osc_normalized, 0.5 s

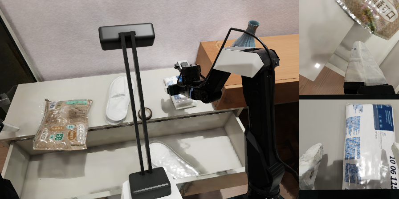R 448 -230 358, 79 4 -61, 5 -100 0, 100. L 363 438 363, 12 -49 -86, -82 -54 19, 0. Camera -119 29 987, 63 -14 -77, -22 -97 0

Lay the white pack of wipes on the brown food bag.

[0.010, -0.107, -0.061, -0.005, 0.004, -0.044, -0.99, 0.000, 0.000, 0.000, 0.000, 0.000, 0.000, 1.00]
